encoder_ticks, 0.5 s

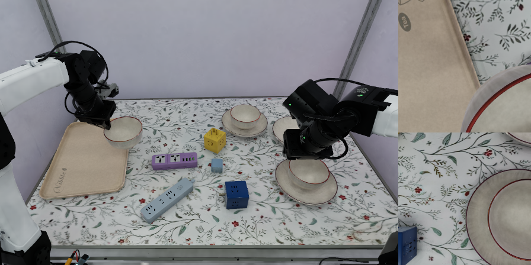R joints 44 77 67 -56 14 38, 250 -218 180, 46 9 -89, 6 -100 -6, 44. L joints -11 103 93 -66 2 0, 381 317 167, 24 -8 -97, -20 -98 3, 4. Camera -199 12 654, 75 3 -66, 1 -100 -2
2550,2921,2806,1410,2211,2481,44,1920,3218,3111,1295,2069,2047,4

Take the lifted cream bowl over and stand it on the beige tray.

2359,2776,2612,1514,2115,2296,44,2072,3255,3165,1260,2104,2108,0
